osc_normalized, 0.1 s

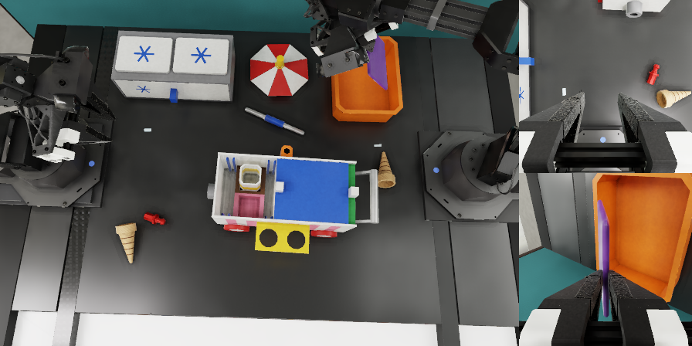R 207 -195 169, 0 -60 -80, 0 80 -60, 6. L -1 266 232, -1 -50 -86, -100 1 0, 33. Camera -219 13 791, 26 0 -97, 3 -100 1

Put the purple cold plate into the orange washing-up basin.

[0.011, -0.010, -0.015, -0.010, -0.002, -0.004, 1.00, 0.000, 0.000, 0.000, 0.000, 0.000, 0.000, -0.13]
